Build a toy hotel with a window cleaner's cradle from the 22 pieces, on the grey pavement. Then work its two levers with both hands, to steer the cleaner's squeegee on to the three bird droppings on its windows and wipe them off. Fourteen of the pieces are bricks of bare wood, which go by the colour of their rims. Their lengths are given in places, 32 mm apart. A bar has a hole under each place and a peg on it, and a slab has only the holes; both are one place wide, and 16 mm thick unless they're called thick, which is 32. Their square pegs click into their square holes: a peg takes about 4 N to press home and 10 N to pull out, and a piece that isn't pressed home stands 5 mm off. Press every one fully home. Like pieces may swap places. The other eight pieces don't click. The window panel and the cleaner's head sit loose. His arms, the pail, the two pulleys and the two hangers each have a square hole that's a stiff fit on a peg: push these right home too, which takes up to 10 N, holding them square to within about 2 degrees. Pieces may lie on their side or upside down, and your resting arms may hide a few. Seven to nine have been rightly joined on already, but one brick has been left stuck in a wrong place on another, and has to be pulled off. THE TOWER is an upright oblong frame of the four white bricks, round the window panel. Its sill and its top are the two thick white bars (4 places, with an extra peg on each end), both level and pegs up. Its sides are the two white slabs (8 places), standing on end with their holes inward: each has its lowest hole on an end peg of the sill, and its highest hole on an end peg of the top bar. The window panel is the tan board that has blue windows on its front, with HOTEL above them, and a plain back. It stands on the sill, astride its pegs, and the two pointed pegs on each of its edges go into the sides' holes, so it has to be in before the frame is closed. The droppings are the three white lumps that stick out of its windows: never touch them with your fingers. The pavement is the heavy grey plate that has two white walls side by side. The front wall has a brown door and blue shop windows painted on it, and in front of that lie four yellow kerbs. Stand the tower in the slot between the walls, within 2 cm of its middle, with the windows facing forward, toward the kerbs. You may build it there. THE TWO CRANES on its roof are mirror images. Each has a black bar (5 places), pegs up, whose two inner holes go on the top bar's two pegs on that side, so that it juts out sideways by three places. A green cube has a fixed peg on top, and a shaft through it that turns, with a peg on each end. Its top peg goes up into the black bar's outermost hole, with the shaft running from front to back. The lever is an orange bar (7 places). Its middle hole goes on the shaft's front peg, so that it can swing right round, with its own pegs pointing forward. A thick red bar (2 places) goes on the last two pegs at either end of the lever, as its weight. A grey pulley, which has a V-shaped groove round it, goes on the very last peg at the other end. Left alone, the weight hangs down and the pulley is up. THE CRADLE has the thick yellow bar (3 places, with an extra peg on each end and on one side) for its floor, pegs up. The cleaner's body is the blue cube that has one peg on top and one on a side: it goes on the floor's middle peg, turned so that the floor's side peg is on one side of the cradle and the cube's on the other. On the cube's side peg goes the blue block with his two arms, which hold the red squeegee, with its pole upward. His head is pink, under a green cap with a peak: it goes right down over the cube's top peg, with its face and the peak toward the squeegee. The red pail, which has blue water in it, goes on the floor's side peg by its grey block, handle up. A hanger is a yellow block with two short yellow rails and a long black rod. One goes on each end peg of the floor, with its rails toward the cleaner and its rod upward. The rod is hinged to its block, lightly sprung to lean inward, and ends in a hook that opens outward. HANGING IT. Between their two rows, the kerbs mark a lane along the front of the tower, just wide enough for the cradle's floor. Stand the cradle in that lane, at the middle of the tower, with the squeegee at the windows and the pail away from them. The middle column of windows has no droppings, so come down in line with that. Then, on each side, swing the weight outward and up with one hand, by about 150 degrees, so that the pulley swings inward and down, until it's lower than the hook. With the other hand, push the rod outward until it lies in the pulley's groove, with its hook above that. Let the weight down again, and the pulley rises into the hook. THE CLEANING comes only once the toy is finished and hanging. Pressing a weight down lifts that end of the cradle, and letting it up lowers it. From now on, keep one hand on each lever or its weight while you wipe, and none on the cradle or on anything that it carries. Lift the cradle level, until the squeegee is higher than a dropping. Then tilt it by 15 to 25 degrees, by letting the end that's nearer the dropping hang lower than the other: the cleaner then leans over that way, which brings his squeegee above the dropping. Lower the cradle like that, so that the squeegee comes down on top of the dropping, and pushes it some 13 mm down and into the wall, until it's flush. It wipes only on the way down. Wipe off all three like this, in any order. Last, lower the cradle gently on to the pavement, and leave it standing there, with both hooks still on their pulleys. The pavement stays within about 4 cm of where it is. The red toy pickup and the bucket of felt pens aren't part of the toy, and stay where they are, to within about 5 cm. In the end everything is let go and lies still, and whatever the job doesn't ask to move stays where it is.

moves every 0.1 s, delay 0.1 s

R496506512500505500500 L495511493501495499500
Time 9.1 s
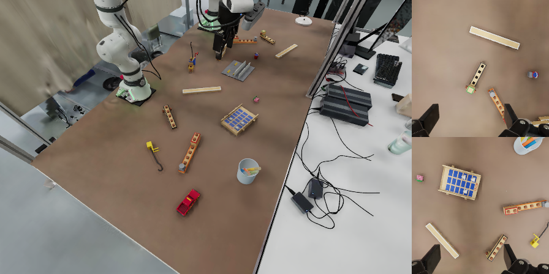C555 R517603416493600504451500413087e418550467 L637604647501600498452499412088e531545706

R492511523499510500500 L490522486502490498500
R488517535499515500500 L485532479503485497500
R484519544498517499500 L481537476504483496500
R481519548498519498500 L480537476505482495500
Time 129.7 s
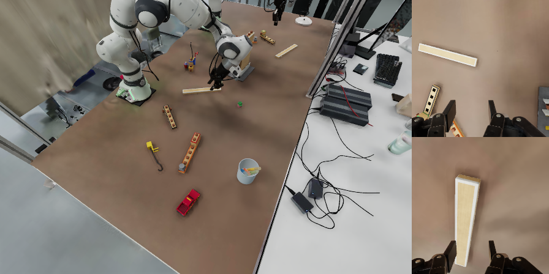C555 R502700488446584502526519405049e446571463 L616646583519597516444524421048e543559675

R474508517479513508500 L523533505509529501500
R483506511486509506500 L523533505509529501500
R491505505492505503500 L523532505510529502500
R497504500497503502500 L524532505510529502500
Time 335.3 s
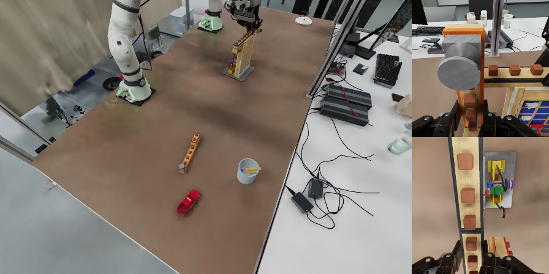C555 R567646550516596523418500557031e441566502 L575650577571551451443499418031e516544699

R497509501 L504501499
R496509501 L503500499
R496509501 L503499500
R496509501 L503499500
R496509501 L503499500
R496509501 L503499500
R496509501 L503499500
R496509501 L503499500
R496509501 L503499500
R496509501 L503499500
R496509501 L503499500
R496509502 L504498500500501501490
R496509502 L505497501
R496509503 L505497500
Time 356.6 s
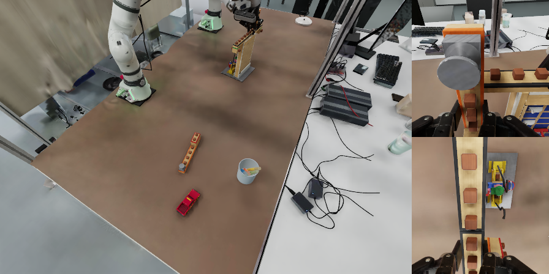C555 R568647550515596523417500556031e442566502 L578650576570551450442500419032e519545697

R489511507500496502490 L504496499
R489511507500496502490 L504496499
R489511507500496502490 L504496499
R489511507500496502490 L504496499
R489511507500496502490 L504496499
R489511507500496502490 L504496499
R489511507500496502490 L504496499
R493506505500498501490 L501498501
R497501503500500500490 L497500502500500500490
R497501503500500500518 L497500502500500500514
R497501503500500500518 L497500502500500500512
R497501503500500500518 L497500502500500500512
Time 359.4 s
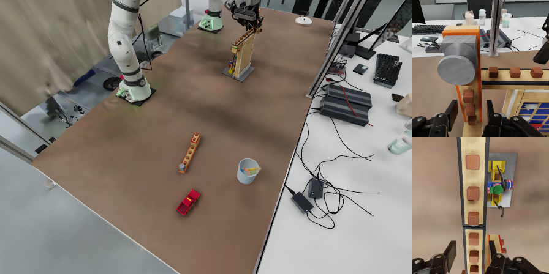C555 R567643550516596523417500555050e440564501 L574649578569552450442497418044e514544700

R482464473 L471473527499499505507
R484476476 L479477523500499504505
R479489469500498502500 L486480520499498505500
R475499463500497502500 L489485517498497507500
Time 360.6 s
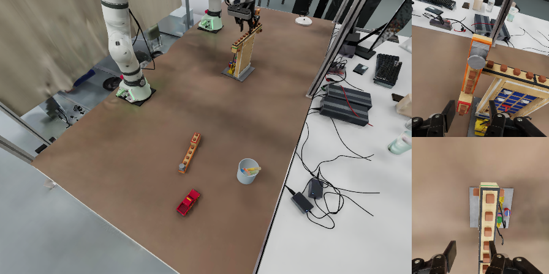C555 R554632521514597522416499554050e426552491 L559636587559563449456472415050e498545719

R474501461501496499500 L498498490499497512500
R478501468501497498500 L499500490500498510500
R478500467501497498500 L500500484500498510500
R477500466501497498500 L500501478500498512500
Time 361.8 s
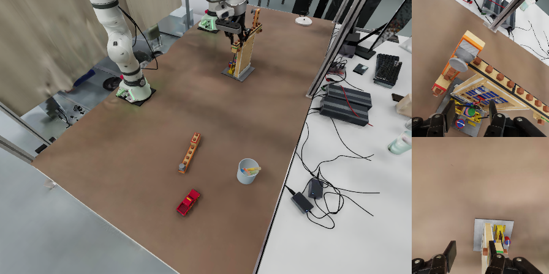C555 R538632488513597522414500551050e410546482 L557632577542575448485450415050e507543716

R473499462501496500500 L503506472503496512500
R477499468501496500500 L504507476504497510500
R476499467501496500500 L504507475504497510500
R475499466501496500500 L504507475504496511500
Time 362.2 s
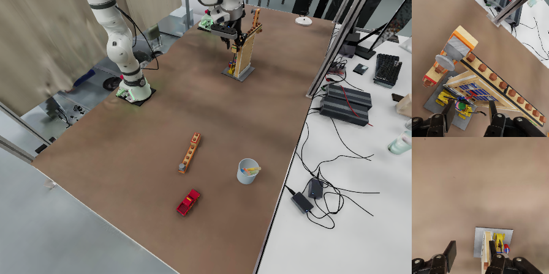C555 R533633477513596523413500550050e406545479 L557630571535578449496446416050e510543712

R474499462501496500500 L504507473504496513500
R478499468500497500500 L504508476504497510500
R477502468500497500500 L504508475504497510500
R476505467500496500500 L504508474504497511500
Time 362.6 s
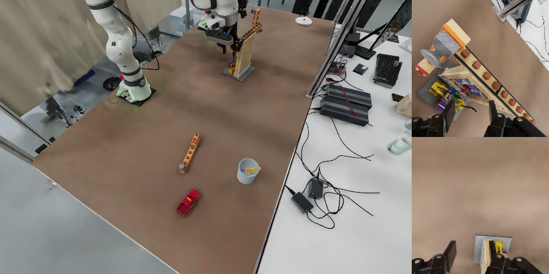C555 R527633466513596524413500549050e403545478 L556629566529581450509445417050e513543708

R474508462499496500500 L503507472504496513500
R478507468499496500500 L504508476504498510500
R478510467499496500500 L504508475504498510500
R478514467499496501500 L503509474504497511500
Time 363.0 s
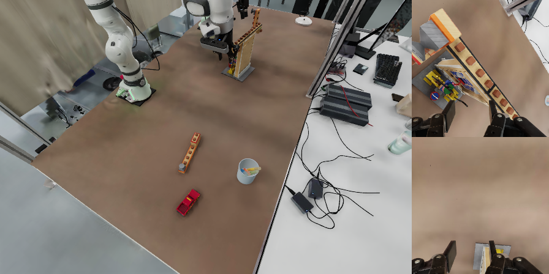C555 R521635455513596524412500548050e401544476 L556628560522584451522446419050e515544703

R476518463499496501500 L503508472504496513500
R480515469499496500500 L503509475504498511500
R481518468499496500500 L503509475503498511500
R483521467499496500500 L503509474503498512500
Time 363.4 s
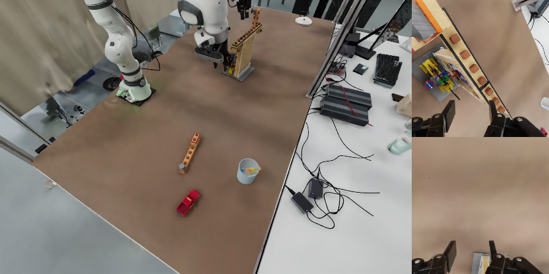C555 R516640446512596525411499546050e400544475 L556628556515586451533449421050e517544699

R483525464498496500500 L503508472504497513500
R488522469498497499500 L503508476504498510500
R488524467498497499500 L504508474504498510500
R488525466498497499500 L503509474504497512500
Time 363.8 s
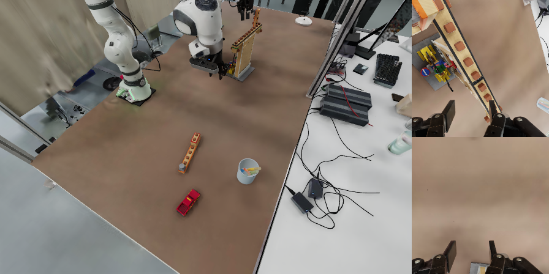C555 R510646437511596525410498544050e401545473 L556626550508587451544453423050e520546694

R487527462499497499500 L503509472504495514500
R490523468 L504509475504496511500
R490524467 L505510475505495511500
R490525465499497499500 L504510475505494512500
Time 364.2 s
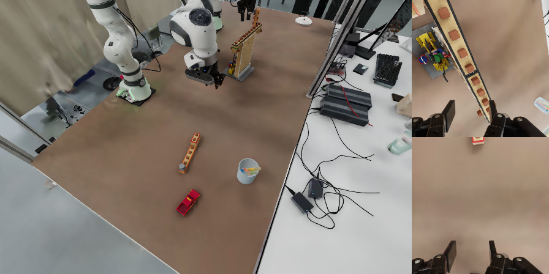C555 R505653427510596525410498543050e403545472 L555626545500588452553459426050e522547689

R488527462499497499500 L504510473505494514500
R490523467499497499500 L505511477505495512500
R489525465498497499500 L505514478505495512500
R489525464498497499500 L505517478505494513500
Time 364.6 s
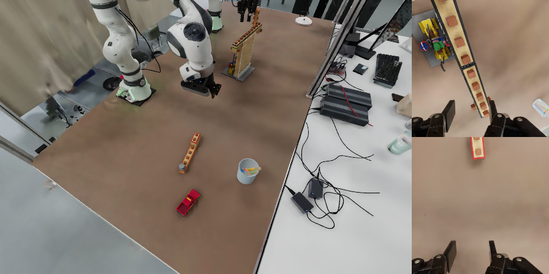C555 R501659419510596525409498542050e407546470 L555625541494588453562467429050e525549685

R488528461498497499500 L504518478505494514500
R490524466499497500500 L504518481505495511500
R490524464499497500500 L503521482505495512500
R490525462499497500500 L501523483506495513500
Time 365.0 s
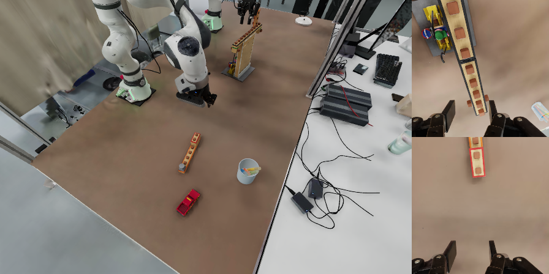C555 R496665411510596525409499541050e411548468 L554627537487588454570476433050e527552680

R490526457498496500500 L500525484506494514500
R492523463498497500500e522512483 L502523485505495511500
R492524461498497500500e523513481 L501524486505495511500
R492525461499496499500 L500525486505495512500
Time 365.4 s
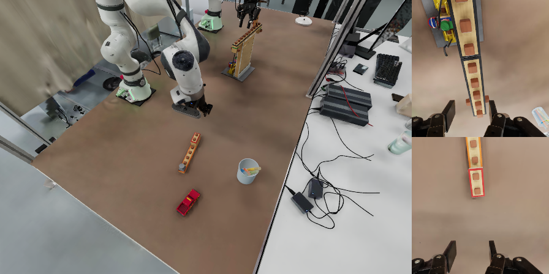C555 R491672402509596525408498540050e416550465 L553631534480588456577486438050e530554676

R490527458499496499500 L499526487505495513500
R493524464499497499500 L500524488505496511500
R493526463499497500500 L502519490504498508500
R493527462499496500500 L502514492503500505500
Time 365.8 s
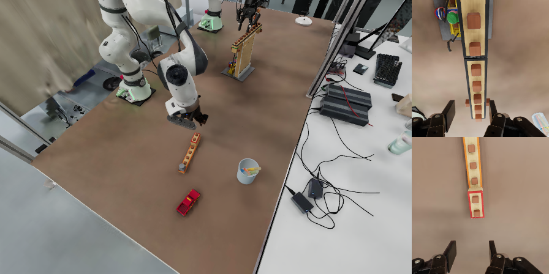C555 R486679391509596525408499539050e421554460 L552635532474586457582496443050e531556673

R491529458499496500500 L502511493502501503500
R494525464499496500500 L503510495502502503500
R492526463500496500500 L503511496502502503500
R493526464500496499500 L503511496502502502500
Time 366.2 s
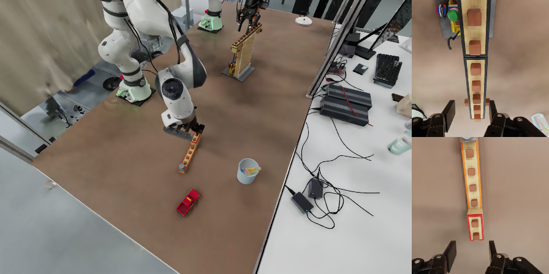C555 R482685383508597524407499537050e426557456 L552635531473586457582497443050e532557672

R493525465500496499500 L504511495
R494524468500497499500 L502508495
R497519474501497499500 L501504497
R499516479501497499500
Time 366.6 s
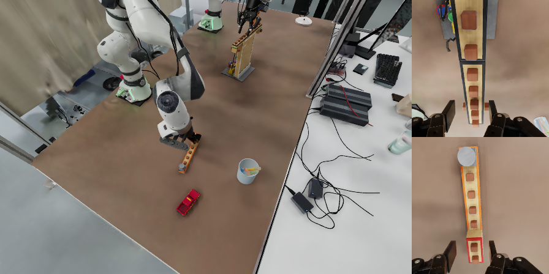C555 R478691374508597524407499536050e430562451 L553639530471586458582500443050e534559670

R501514482501497499500 L500498501
R501512485501497499500 L501498502
R501511486501497499500 L501499503
R501510487501497499500 L501500503
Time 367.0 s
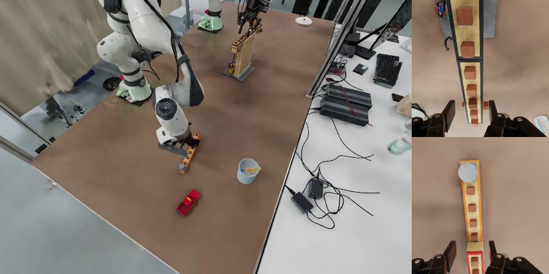C555 R477694370508597523407499536050e432564448 L552638529471586458582500442050e534560669

R501510488502497499500 L501500503
R501510489502497499500 L500500503
R501510489502497499500 L500500503
R502508492502498499500 L500500503
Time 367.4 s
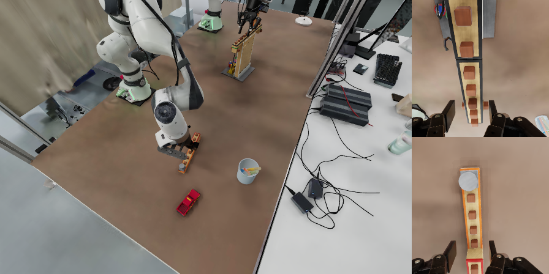C555 R476695368507597523406499535050e432566447 L553638529471586458581500442050e534560669

R503507494502498499500 L500500503
R504505496502498499500 L500500503
R504504497502498499500 L500500503
R504504497502498498500 L500500503
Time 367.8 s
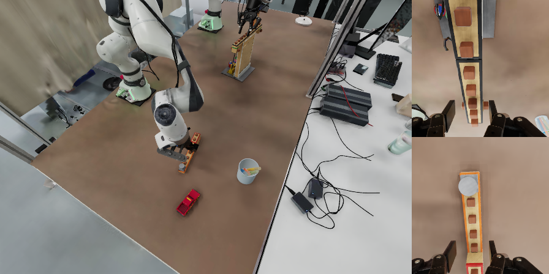C555 R476696366507597523406499535050e433567446 L553638529471586458581499442050e534560669

R503504497502498499500 L500501503
R502504497 L500501503
R501503497 L500501502
R501502499
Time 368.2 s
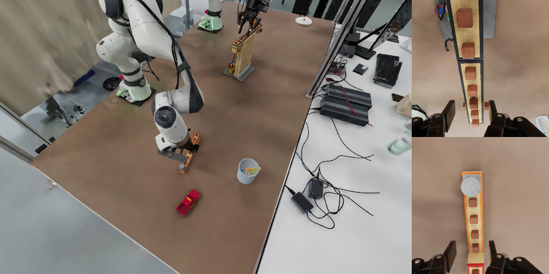C555 R476697366508597525406499534050e433568444 L552638530471586459581499442050e534559669

hold
hold
hold
hold
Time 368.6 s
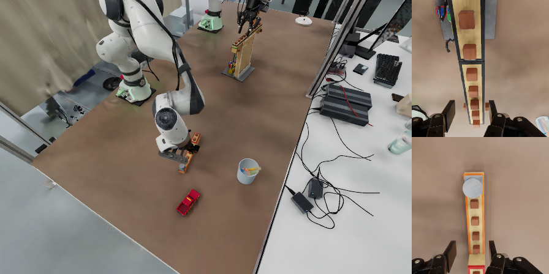C555 R477697366508597525406499533050e434569444 L552638530471586459581499442050e534559669

hold
R500508503 L498509495
R501518506 L495518490
R501525508 L494521488
R500529508 L493521485
R499528506 L493519484
R498522503 L495515485
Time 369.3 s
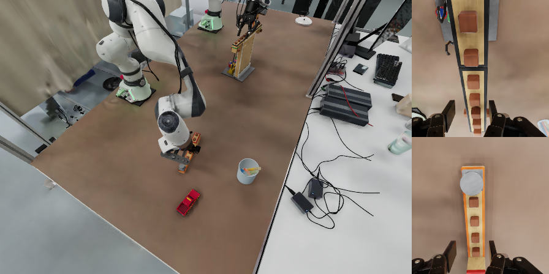C555 R478704369507596527406498533050e435571443 L551643530471587460581500442050e534560668

R498517502 L496511486
R499513501 L497508487
R499512501497500499500 L498507487
R499512501 L498506487
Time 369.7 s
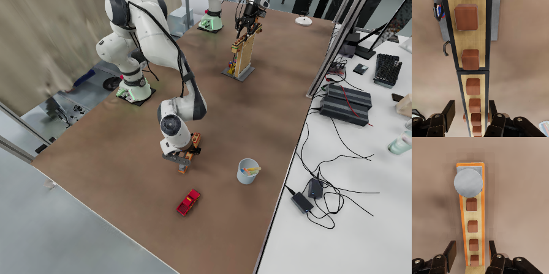C555 R478708369507596526406498533050e437573442 L550645529471587460581500442050e534561667

R498510500 L498506488
R498510500 L498505488
R498510500 L498504488
R498508500 L498504488
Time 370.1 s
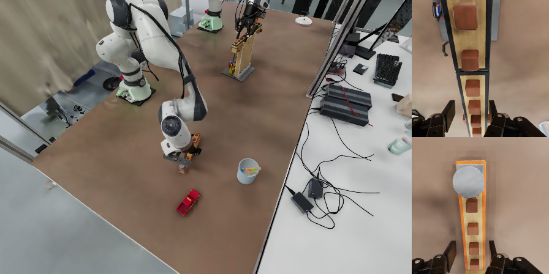C555 R478710370507596526405498533050e437574442 L550646529471587460581500442050e534561667

R498506500 L498504488
R497504499 L498503489
R497503499 L499502491
R497502500 L501500494
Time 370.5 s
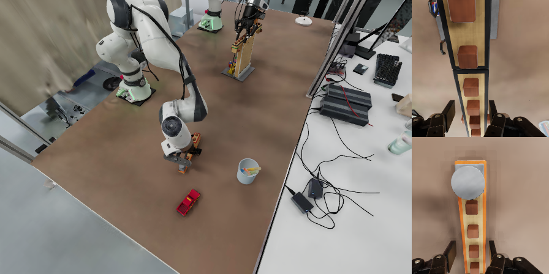C555 R478711370507597525406499533050e438574442 L549647527471587459581499442050e535562666

L502499497
L501498499
R500498501
R501497501
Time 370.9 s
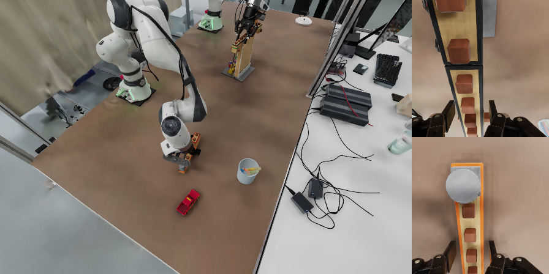C555 R477712370507597524406499533050e438574442 L550647525472586458581499442050e535563665

R501497501 L500500502
R501497501 L500500502
R500497501 L500500502
R500498501 L499500502
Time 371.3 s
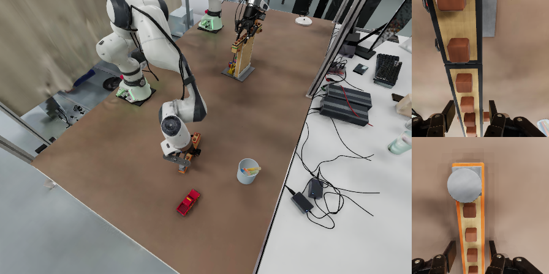C555 R478712370508597524406499533050e438574442 L550647525472586458582499442050e535563665

L499500502
L499500502
L499500502
L499500502
R500500500501500500460 L499500502501500501460
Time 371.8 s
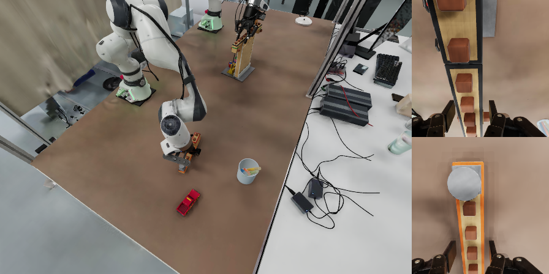C555 R478712370508597524406500533050e437574442 L550647525472586458582499442050e535563665

R500500500500500500460 L500500502501500501460
R500500500500500500460 L500500502501500500460
R500500500500500500463 L501499501500500500464
R500500500500500500468 L501499501500500500469
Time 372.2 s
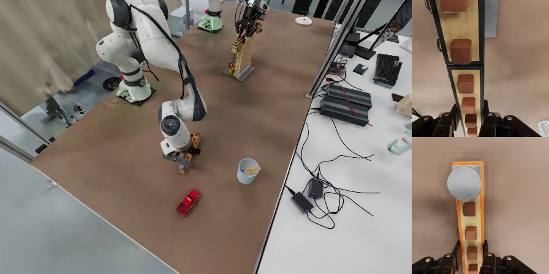C555 R477712370508597524406500533031e437573442 L550647526471586459582500442032e535563665

R500500500500500500468 L501499501500500500469
R500500500500500500468 L501499501500500500469
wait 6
R500488500
R500476501
R503465511500498503490
R504459521500495507490
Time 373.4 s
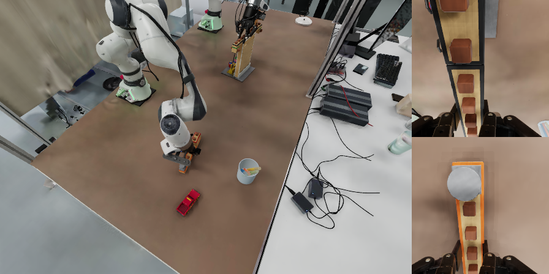C555 R479708370509597524405501533031e436572444 L550647526471587459582500442032e535563665

R502464523500495509490
R503468531499494512490
R503472536498493515490
R502474540498492517490
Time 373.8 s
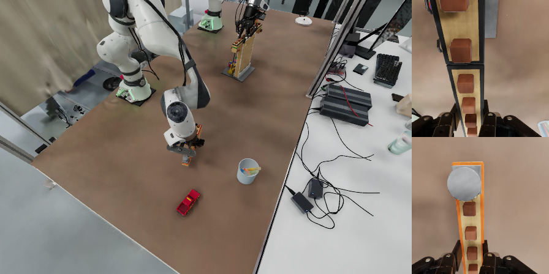C555 R481699376503597524403496526031e435567448 L550647526471587459582500442032e535563665

R501479532498495514490
R501478531497495514490
R499476530495494515490
R499472533494492516490
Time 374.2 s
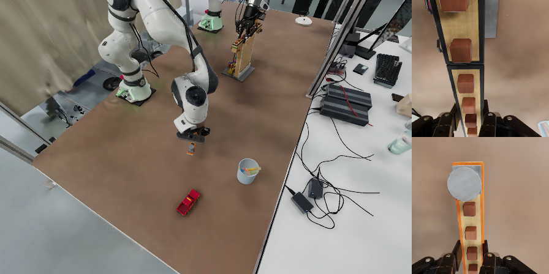C555 R485693388488597522403484516031e435563457 L550647526471587459582500442032e535563665

R500476527495494513490
R502475528494494512490
R500474528492494513490
R500472531490493514490
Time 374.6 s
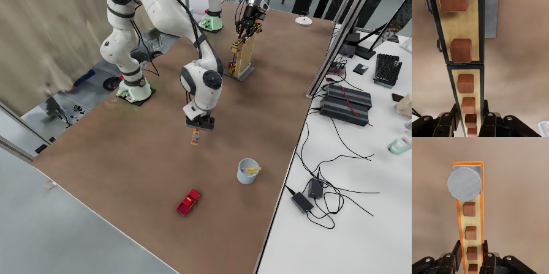C555 R487688397478596518403476509031e434560462 L550647526471587459582500442032e535563665

R500476524491495511490
R502475526490494510490
R501474526489493511490
R501471529488492511490
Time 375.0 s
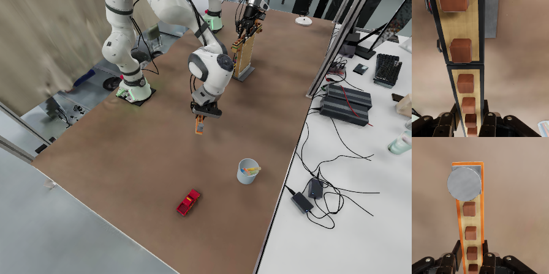C555 R490682406468594509405468502031e432557468 L550647526471587459582500442032e535563665

R500476522490495509490
R502475523488494507490
R502474524486493507490
R504472528485492507490
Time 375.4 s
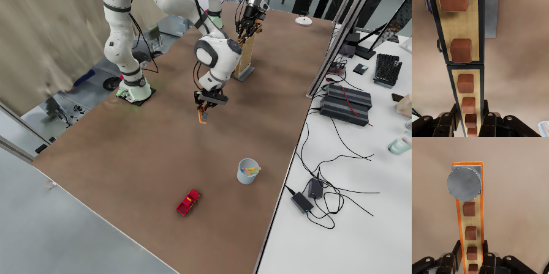C555 R492676415461592498408461496031e429554473 L550647526471587459582500442032e535563665

R507469534484491506490
R508468535483490505490
R507469532483490504490
R507469531482490503490
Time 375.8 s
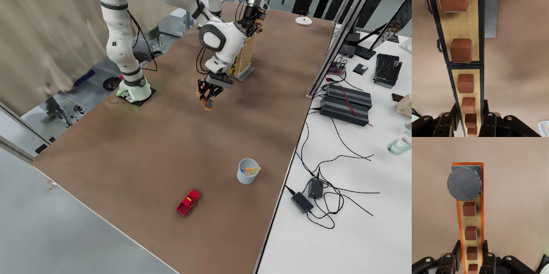C555 R495668427458589482411456490031e425552478 L550647526471587459582500442032e535563665

R507469530481490502490
R507471527482491501490
R508472529482490500490
R509474530481490499490
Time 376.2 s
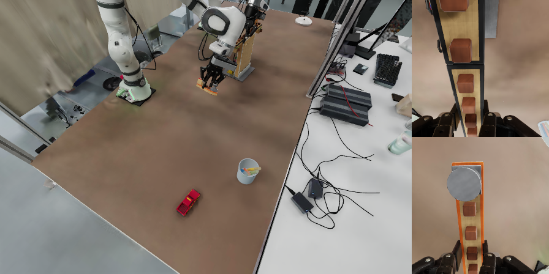C555 R498660439460584463413452485031e419549483 L550647526471587459582500442032e535563665

R509476527482491499490
R510480530482490497490
R512483532482489495490
R511486527483490495490
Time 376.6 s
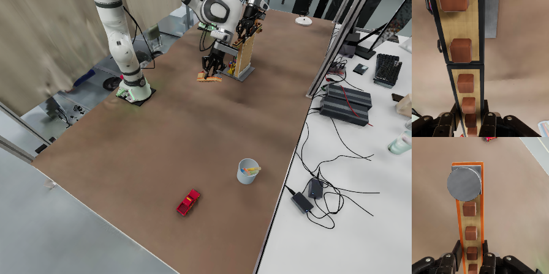C555 R501656449466579449414452482031e417548486 L550647526471587459582500442032e535563665

R512489530483489493490
R513491531483488492490
R512492527485490492490
R514493530486488490490
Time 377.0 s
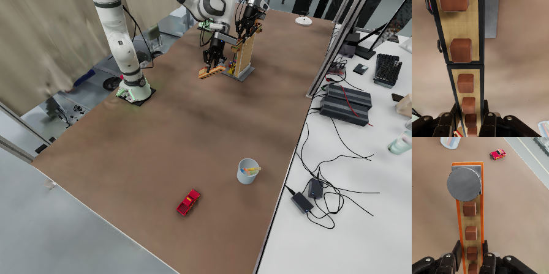C555 R505654461478573435415453477031e415548489 L550647526471587459582500442032e535563665

R517493532486487488490
R516493527488489489490
R517494531489487487490
R519495534489486485490
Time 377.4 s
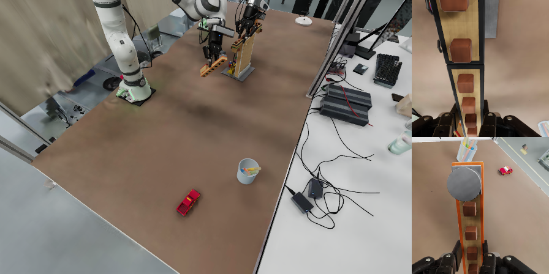C555 R508653471492566426415457471031e413548492 L550647526471587459582500442032e535563665

R517495527491488486490
R517496531491487485490
R519496534491485484490
R518496528493487486490
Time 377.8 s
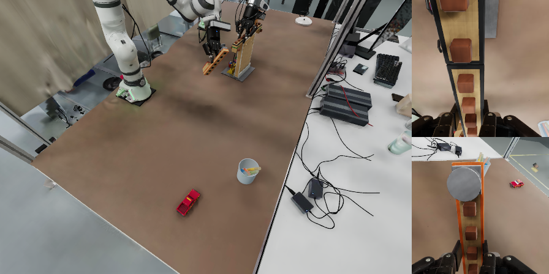C555 R512653483511559420415464462031e412548494 L550647526471587459582500442032e535563665

R518496532494486485490
R520495536494485484490
R518495529495487486490
R518496533496486485490
